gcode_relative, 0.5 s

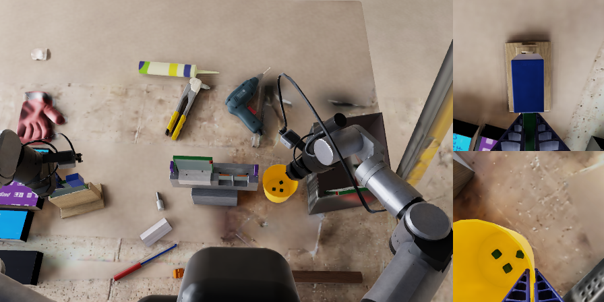R 480 -190 95, 16 35 -92, 68 -71 -15, 6. L 400 474 165, 5 -20 -98, -96 -29 1, 10. Camera 55 -18 1173, 41 2 -91, 2 -100 -1

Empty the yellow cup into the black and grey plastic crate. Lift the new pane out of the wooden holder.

T1 G91 G1 X30.1 Y-53.9 Z112.1 A-7.6 B-18.4 C2.2 S0.0
T2 G91 G1 X0.3 Y0.2 Z62.0 A0.0 B0.0 C0.0 S0.0
